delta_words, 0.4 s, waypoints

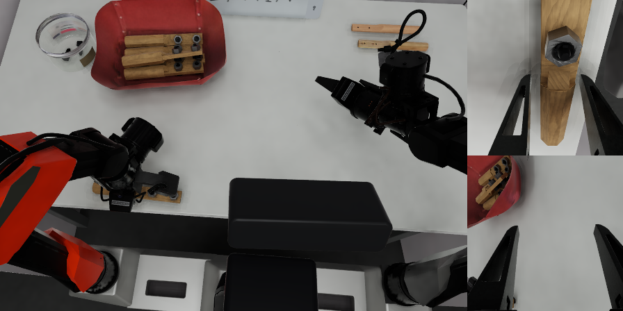R 198 642 384, -51 52 68, 71 71 -1, 60. L -206 781 212, -1 100 1, -11 1 -99, 39. Camera 800, 1 94 35, 100 -1 0

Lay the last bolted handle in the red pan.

R right 0 tipaway 0 open 1 L left 1 up 12 tipaway 0 close 39
